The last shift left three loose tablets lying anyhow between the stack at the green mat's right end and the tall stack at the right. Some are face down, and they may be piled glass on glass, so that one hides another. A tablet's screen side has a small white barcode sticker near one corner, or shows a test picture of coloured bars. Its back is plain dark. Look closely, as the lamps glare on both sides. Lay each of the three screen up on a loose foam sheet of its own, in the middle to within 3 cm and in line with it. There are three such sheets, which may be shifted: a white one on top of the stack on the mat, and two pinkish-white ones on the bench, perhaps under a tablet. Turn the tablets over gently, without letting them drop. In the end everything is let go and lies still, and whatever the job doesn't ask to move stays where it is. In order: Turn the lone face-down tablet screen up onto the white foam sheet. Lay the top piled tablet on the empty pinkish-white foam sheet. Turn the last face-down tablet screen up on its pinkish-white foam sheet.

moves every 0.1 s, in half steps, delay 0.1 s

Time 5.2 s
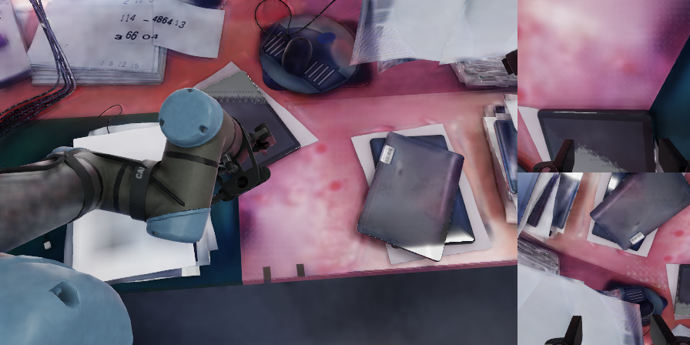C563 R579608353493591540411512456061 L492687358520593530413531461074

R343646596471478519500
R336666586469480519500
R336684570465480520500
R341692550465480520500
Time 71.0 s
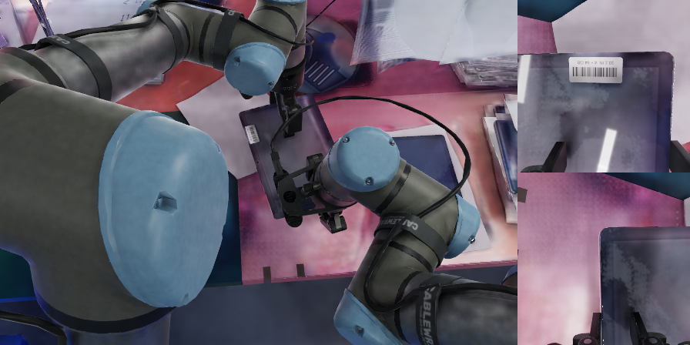C563 R524688338492596525469473591027 L508689382503600493468508595085

R487494523502492502500 L482506509498492500500
R486494531502488502500 L473506513498488500500
R485494529502488500500 L473506511498488500500
R486494531502488500500 L473504511498488500500
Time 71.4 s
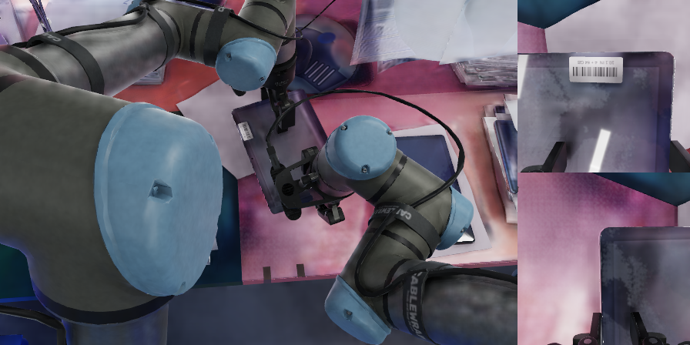C563 R522688341490596525464473589027 L504689385503600493463508593085

R487494527502488502500 L476504509498488500500
R487494529502488502500 L477504511498488500500
R485494529502488502500 L475504511498488498500
R482494533502488502500 L473504513498488498500
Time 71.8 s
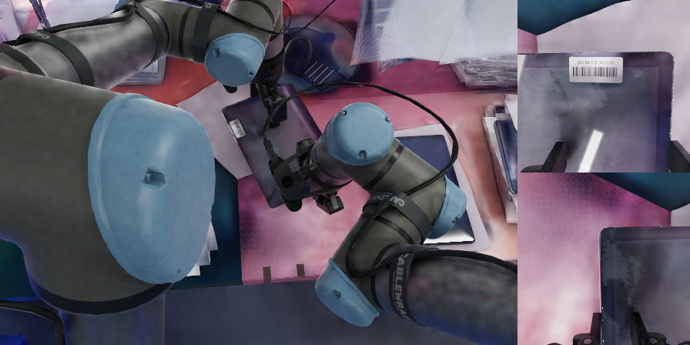C563 R521688345489596524457473586027 L499689388503600493456508589085

R482494533502488502500 L473504513498488498500
R484494531502488502500 L475502513498488500500
R485494527502488502500 L479502511498488500500
R485494529502488502500 L480504509498490500500
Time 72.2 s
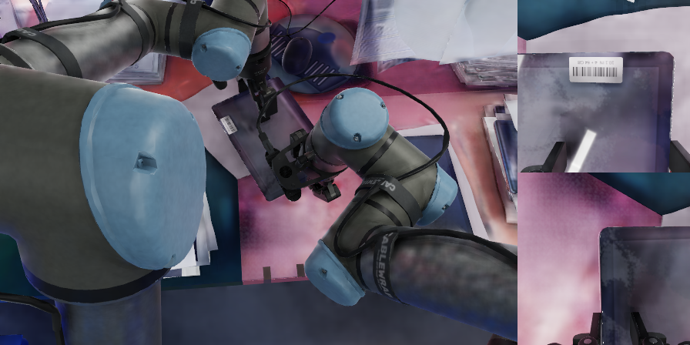C563 R519688350487596523451474583027 L494689391504600493449508586085

R482494531502488502500 L477506511498488500500
R482494535502488502500 L475504513498488500500
R480492533502488502500 L475504513498488500500
R480492533502488502500 L473504513498488498500
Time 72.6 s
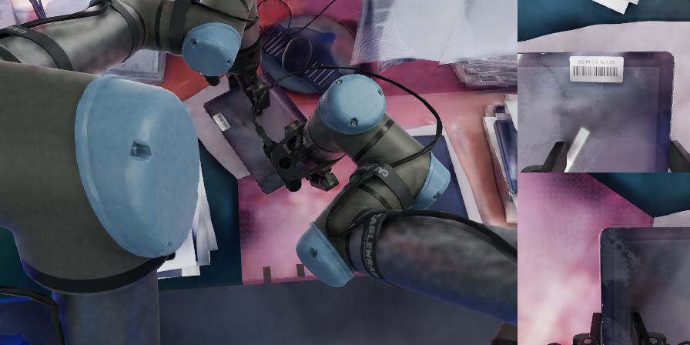C563 R517688355485596522445474579027 L490689393504600494443508582085

R480492531502490502500 L475506511498490498500
R482496533502490502500 L477508513498490498500
R480498533502492500500 L477508513498492500500
R478498535502490502500 L477508515498490500500
